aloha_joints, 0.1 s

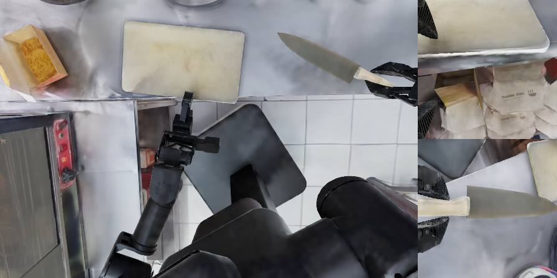R joints 69 -18 -56 -110 -13 3 64, 70 -528 137, 48 28 -83, 50 -87 0, 26. L joints 2 24 -55 -101 -80 13 -36, 310 -59 -21, 48 -46 -75, -54 52 -66, 86. Camera 249 -161 868, -10 14 -98, -55 -83 -6
[0.028, 0.417, -0.962, -1.761, -1.390, 0.221, -0.637, 0.91, 1.197, -0.319, -0.978, -1.918, -0.218, 0.049, 1.120, 0.27]

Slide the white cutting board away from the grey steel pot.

[0.062, 0.439, -0.974, -1.767, -1.399, 0.229, -0.644, 0.85, 1.197, -0.319, -0.978, -1.918, -0.218, 0.049, 1.120, 0.00]
